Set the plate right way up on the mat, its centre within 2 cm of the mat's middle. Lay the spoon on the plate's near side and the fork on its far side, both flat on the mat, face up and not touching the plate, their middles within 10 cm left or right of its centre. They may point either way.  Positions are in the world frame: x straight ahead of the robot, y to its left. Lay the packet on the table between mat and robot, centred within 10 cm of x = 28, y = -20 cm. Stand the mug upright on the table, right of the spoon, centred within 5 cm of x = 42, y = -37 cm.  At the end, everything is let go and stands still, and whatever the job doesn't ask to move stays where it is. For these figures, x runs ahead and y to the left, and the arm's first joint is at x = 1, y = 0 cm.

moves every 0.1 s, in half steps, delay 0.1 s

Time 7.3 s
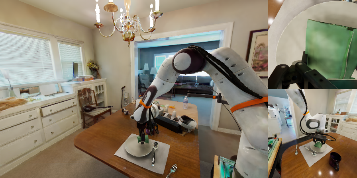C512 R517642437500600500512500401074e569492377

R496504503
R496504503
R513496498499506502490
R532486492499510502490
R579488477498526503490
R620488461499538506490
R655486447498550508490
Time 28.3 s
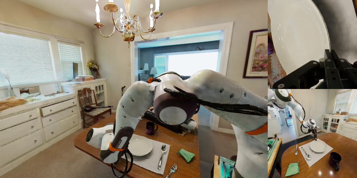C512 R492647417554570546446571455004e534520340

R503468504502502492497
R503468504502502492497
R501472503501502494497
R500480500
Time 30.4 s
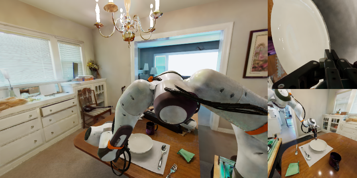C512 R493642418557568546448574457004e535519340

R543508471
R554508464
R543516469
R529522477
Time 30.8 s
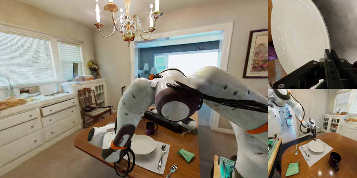C512 R499644414558568545449573455004e535516339

R514526487505500503497
R504528497507500504497
R497522501507502504497
R494516503507502504497
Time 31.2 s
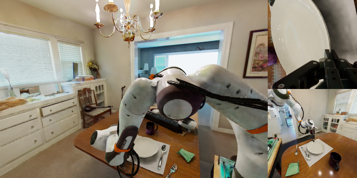C512 R502647412557569545449573454004e536515338

R493514505507502504497
R493514505507502504497
R493514505507502504497
R493514505507502504497
R495512504506500501497
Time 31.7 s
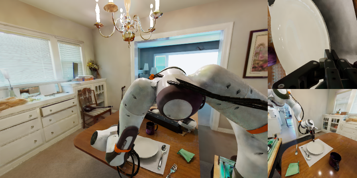C512 R501647412557569545448572455004e536515338

R495510504
R495508502
R494506503
R494506503
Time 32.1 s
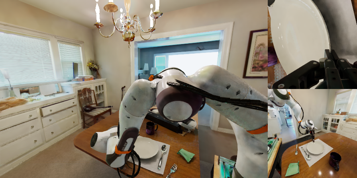C512 R502648412557568546448573457004e535516338

R494504503
R495504504
R496502503
hold
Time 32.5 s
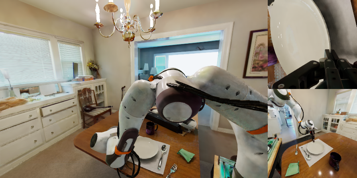C512 R501648413557568547448574457004e535517338

hold
hold
hold
hold
R500502500497500501521
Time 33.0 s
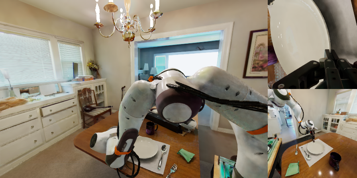C512 R501648413557568547448574457004e535517338

R501502498499500502521
R501502498499500502518
R503502495499502502508
R497492489
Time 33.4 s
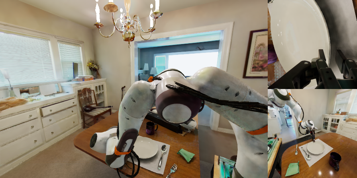C512 R500649413556568547448574456024e535518337

R489482483
R481472476497502501500
R479464472
R492444473494506503500
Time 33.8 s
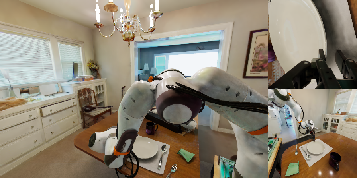C512 R497648412555569547447573456024e535517337

R506426473490510506500
R548428458480538519500
R589436439472562530500
R621454423470580543500
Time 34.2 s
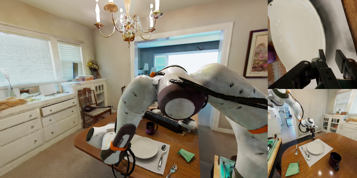C512 R498642408555575537438566459024e538510338

R634466414471590552500
R637474406477594558500
R638476396482598561500
R637476386496596557504
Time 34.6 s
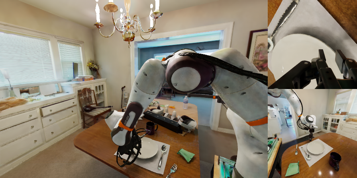C512 R514641402542591505411542486024e549495344

R633474379505596553500
R631472376515596547505
R628472377520596543500
R628474381524594539500
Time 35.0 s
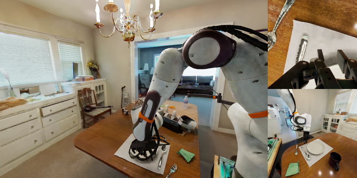C512 R532641392518598498407518532030e562481345

R626480385528592536500
R598496401525572525500
R573514422520554513500
R542510450510532506500
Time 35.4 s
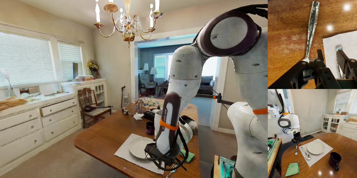C512 R547642379506600508424499565030e569476343

R517506473504520505500
R507502488501512503500
R503498490499510502500
R504498489499508502500
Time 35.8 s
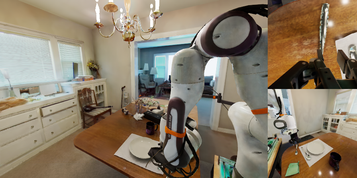C512 R549643378506599510428497570030e568477343

R501498487499506502500
R501498487
R501496489
R504496493
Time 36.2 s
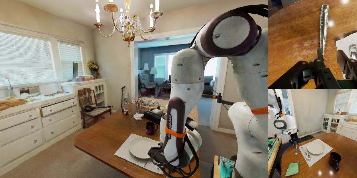C512 R549643376506599509430497571030e568477343

R503496495
R502496497
R499494497
R498494499
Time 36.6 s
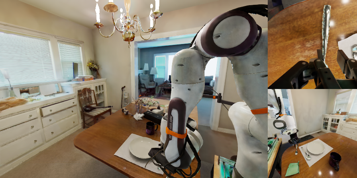C512 R550643376506599509430497572030e568477343

R498494499
R498496499
hold
hold
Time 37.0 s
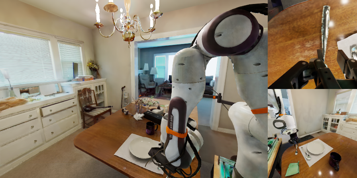C512 R549642376505599509430497572030e568476342

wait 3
R508504507502496497500
R514508512505492496500
R519510515510490494500
R520514518515486494500
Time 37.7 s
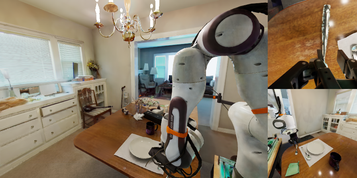C512 R550642376505599510430497571030e568476342

R515516518512488495500
R512518516509490496500
R507518516505494496500
R504516514501494498500
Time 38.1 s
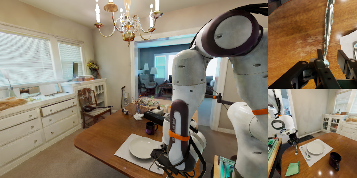C512 R552643377506599513428495569030e567477342

R500516512
R500516512498494499500
R499516511497494501500
R497516510497494501500
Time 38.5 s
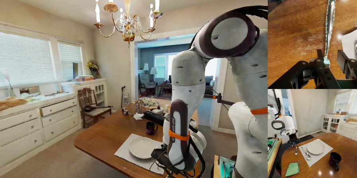C512 R553644377506599512428496570030e567477344

R495516509497494501500
R494516506497494501500
R493516505497492501500
R493518505497492501500
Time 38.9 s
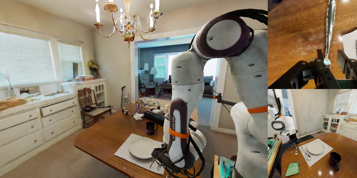C512 R553644377505599510428496570030e568477347

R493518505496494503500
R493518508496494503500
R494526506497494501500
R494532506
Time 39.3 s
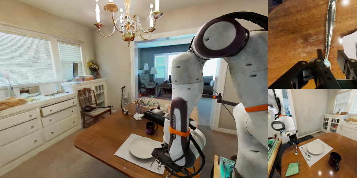C512 R553645378504600508428497570030e568478350

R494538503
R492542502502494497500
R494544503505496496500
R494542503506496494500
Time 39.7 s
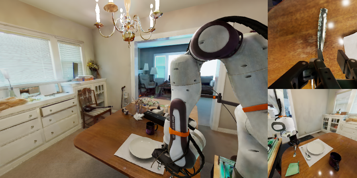C512 R553647378504600508428497569030e566480352

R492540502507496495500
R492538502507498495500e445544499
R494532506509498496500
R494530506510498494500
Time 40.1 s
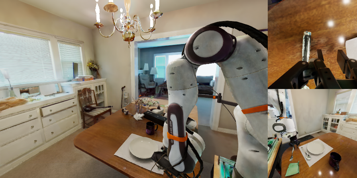C512 R553650378505599511428496569030e562483351

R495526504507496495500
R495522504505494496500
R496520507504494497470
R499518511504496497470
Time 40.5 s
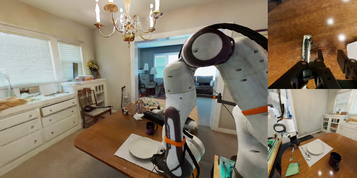C512 R552651377506599513427496569026e559485350

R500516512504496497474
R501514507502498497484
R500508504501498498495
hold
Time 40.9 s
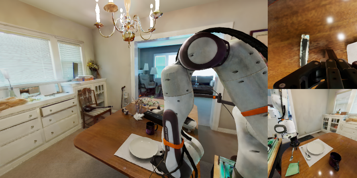C512 R552653378507599514427496568000e557487350

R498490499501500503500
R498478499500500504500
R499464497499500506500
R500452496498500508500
